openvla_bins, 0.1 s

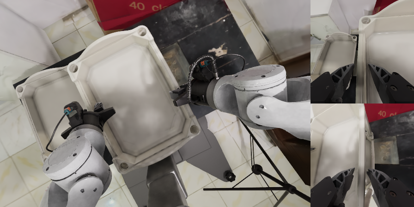R 72 -39 504, -48 -13 87, 82 -43 38, 37. L -204 16 504, -28 -41 87, 89 -46 7, 37. Camera 767, 0 -4 -100

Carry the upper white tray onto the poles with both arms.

133 129 120 128 128 128 166 130 132 120 128 128 128 165
